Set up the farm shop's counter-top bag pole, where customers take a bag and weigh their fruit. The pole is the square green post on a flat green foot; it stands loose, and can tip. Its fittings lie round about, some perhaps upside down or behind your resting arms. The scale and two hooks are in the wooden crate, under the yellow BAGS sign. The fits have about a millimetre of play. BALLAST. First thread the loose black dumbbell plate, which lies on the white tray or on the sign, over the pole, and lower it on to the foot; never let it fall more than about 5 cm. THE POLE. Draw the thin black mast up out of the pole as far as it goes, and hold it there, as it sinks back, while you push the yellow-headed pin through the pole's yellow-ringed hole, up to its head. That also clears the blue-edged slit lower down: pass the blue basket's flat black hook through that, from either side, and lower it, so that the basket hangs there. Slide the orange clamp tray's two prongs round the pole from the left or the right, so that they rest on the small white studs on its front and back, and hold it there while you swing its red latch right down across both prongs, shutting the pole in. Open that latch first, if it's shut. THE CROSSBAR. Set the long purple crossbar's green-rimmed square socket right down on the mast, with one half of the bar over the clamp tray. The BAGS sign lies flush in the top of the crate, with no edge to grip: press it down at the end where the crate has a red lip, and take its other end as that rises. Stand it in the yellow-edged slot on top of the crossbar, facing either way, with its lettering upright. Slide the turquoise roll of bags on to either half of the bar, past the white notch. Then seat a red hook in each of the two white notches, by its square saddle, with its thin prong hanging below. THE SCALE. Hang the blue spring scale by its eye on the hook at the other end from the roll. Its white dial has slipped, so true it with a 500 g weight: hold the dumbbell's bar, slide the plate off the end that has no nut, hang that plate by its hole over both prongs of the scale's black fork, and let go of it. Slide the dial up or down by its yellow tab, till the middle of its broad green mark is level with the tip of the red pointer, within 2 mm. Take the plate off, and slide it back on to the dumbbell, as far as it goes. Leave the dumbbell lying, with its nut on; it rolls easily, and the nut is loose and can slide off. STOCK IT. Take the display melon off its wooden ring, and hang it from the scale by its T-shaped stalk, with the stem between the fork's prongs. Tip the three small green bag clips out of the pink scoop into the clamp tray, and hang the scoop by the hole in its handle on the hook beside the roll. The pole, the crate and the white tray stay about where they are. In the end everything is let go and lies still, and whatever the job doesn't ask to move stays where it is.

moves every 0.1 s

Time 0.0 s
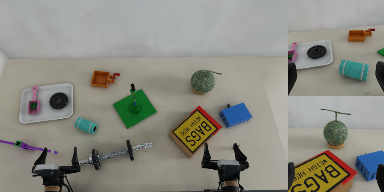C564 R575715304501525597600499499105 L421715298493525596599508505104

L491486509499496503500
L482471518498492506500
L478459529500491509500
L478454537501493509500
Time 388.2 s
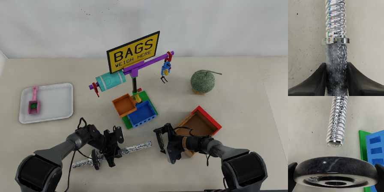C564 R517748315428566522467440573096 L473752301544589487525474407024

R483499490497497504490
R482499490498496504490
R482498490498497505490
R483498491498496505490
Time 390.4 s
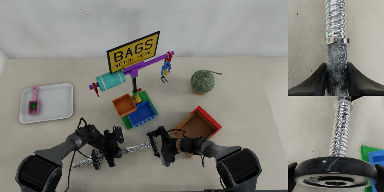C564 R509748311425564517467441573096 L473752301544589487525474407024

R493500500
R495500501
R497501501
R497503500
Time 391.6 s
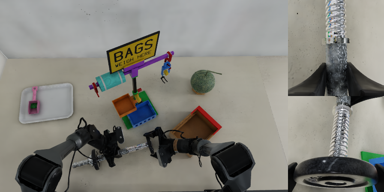C564 R506750310422560516469440573096 L473752301544589487526474407024

R500501499498502505490
R499500499498502505490
R497500498497502506490
R496499497497501506490
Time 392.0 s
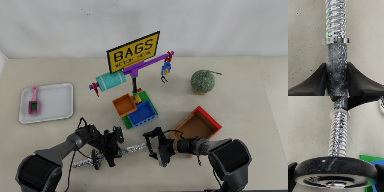C564 R504750310418556515472439574096 L473752301544589487526474407024

R495498497498501505490
R498499498498501503490
hold
hold
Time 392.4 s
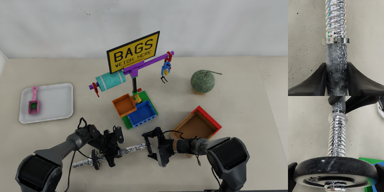C564 R503750310417554514474440575096 L473752301544589487526474407024

hold
R500499498
hold
hold
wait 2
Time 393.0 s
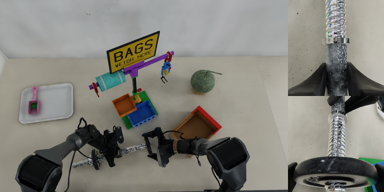C564 R503750310417553515475440576096 L473752301544589487526474407024

hold
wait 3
R491500498
R482500496
R475500494
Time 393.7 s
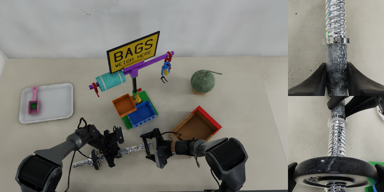C564 R500749308417553515475440576096 L473752301544589486524474407024

R473501495
R472501496
R472501497501501500490 L499500502
R472501497 L499500502
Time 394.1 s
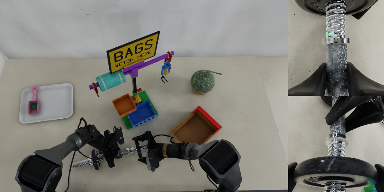C564 R492750305417553515476441577096 L473752301544589486524474406024

R474501498 L499500502
R481501499 L499500502
R486501500
R489500501
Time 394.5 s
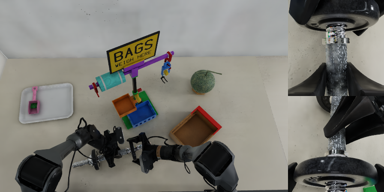C564 R486750304417553516477441577096 L473752301544589486525474407024

R489500501
R489500500
R489500500
R489500500
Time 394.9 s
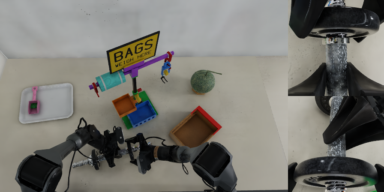C564 R484750303417553516477441577096 L473752301544589487525474407024

R492502502501499501490 L500502500
R496504503501499502490 L501503499500501502490
R498504503501500503490 L500504499
R499506502500500503490 L500506500500500503490
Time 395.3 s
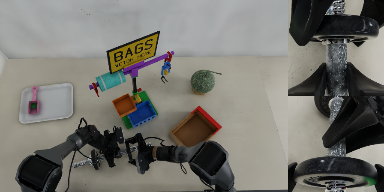C564 R482751303415551516478440577096 L473752301543589487526474407024

R500505502 L500506499499501503490
R500504501 L501507499499501503490
R500503500 L501506498499502502490
R500503500 L501505498
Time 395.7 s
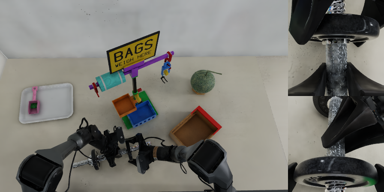C564 R482751304415549516479439577096 L473753301541590487527474407024

R500503500 L500505498
R500503500 L500505498
R500503500 L501505498
R500503500 L501505498
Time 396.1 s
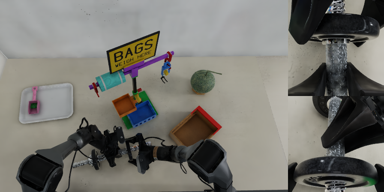C564 R482751304414549516480439577096 L473753301541590487527474407024

R500502500 L500504498
R500503500 L500504498
R499502500500499499514 L500504498
R500502500500499499509 L500504498
R500502500500500499508 L500504498
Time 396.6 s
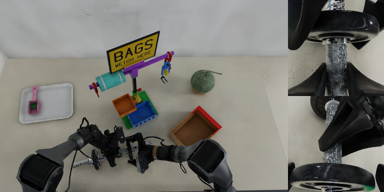C564 R481750304413548516480438576103 L473753301541590487527474407024

R502506499 L499504498
R503506499 L499504498
R503506499 L498504498
R512497495 L498504498499501501514
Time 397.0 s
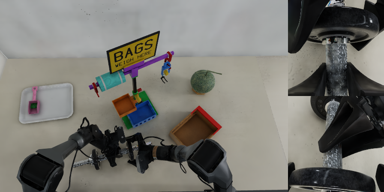C564 R481750304413548516480438576104 L474753301541590487526474407025

R520489490 L498504498499501501507
R528482487 L498503499500500501533
R531479486 L498501499500499501527
R533478499496507501500 L493489501500499501515
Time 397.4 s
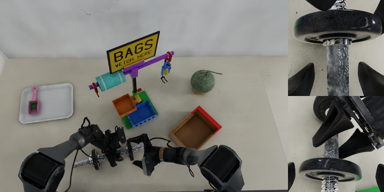C564 R488743301413547517481437576104 L474754301541590486526474407058

R534477510493514505500 L487478503
R533480522491519507500 L484468504
R530482528491521509500 L483464505
R525485529492519509460 L481471515500495501500
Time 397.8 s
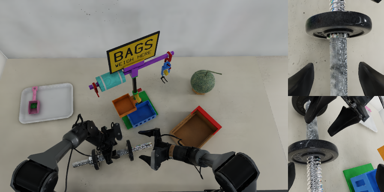C564 R497736309414542530500442582096 L470745303541590487526474407058

R521487528493518509460 L480478526500491502500
R519489526494516508460 L479484533501489503500
R519491526495516507464 L479489536501487503500
R520492526495515507478 L478495536500486504500
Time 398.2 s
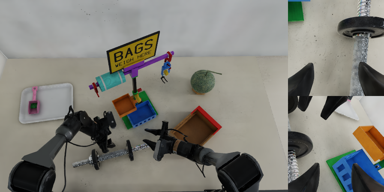C564 R503733318418538542518447583038 L464740315540591494538477410058

R520492527495515508493 L477498537499485504500
R515493519496511506500 L482499525499489503500
R515493520497511506500 L480500525499489503473
R517493524497513506500 L478501527500488503473
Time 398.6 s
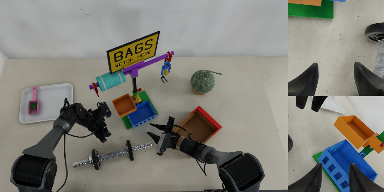C564 R507731325421535551532452582035 L458740325538592500550479416040

R520492529497515507500 L474501534500486503485
R516494522497512506500 L479500525500490502500
R517495523497512506500 L477500526501489503500
R519496525496512507500 L474501528501488503500
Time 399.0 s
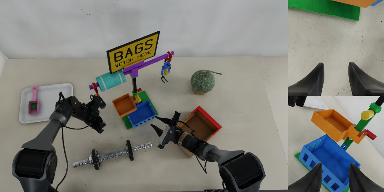C564 R512729333427532560545456578035 L452740334536593505560481422032

R523495529496514507500 L469501533501485503500
R518496521497511506500 L476501524500489503500
R519497521497511506500 L474501523500489503500
R522498524497513506500 L470500525501488503500
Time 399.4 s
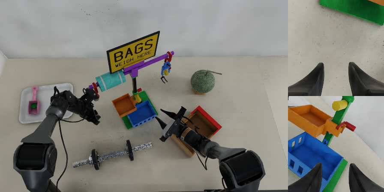C564 R518728340433529568557461573035 L444741342533594510570483430032

R526497528497515507500 L465501530501485503500
R520497521498511506500 L472500521501489502500
R521497521498511506500 L471500520501489502500
R524497523498512507500 L467500521501488503500
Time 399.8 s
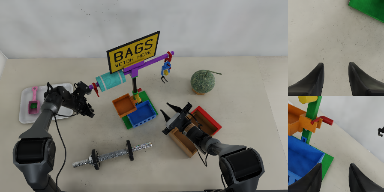C564 R524727348441527576567466565035 L435742350530594514578484439032

R529497526498515508500 L461501526501485503500
R523498519498511506500 L470500518501489503500
R524498519498511506500 L469500517501489502500
R527498521499512507500 L465500519501488502500
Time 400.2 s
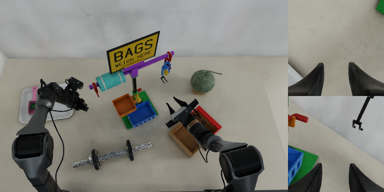C564 R531726355449525582577471557035 L426742356526595518585486449032

R532498524498515508500 L458500522502485503500
R524498518499512506500 L467500515501488503500
R525498517499511506500 L466499514501489503500
R529500518499512507500 L462499515502488503500
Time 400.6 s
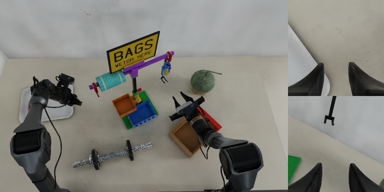C564 R539725361459523588585476546035 L416743361522595522591489460032

R535500521498514508500 L455499517502486503500
R527499516499511506500 L465499512501489502500
R528499515499511506500 L464499511501489502500
R531501515499513507500 L461499511502488503500
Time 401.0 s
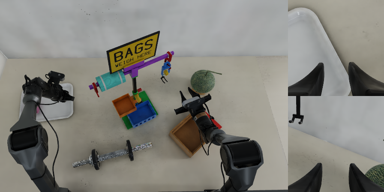C564 R547725367468521593592482536035 L405744366517595526595491471032

R537501518499515508500 L455499511502486503500
R528501513499511506500 L464499508501489502500
R529500513500511506500 L463498508501488503500
R532501513500512507500 L459498507502487503500
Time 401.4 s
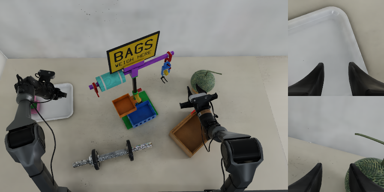C564 R556725372479520596596488524035 L394744368512595529598493482032

R538502515500514508500 L453499507502486503500
R530500511500511507500 L463498504501489502500
R530500512501511507500 L462498504502489503500
R533501515501512507500 L459499503502488503500
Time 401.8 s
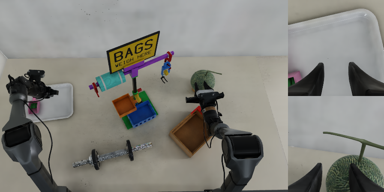C564 R565725377490518598599494511035 L382745370507595531600495494032

R536503517501513507500 L455499503502487503500
R530502513500511506500 L461499502502489503500
R518502506500506504500 L467500501502490503500
R509502501499503502500 L471500501501492502500
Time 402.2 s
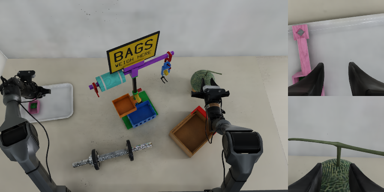C564 R573725382499516599600499501035 L372746370502595533600496504032

R504503500 L473501501501492502500
R503503500 L475500500501493502500
R503503499 L479500499501494502500
R503503499 L482499499501495502500
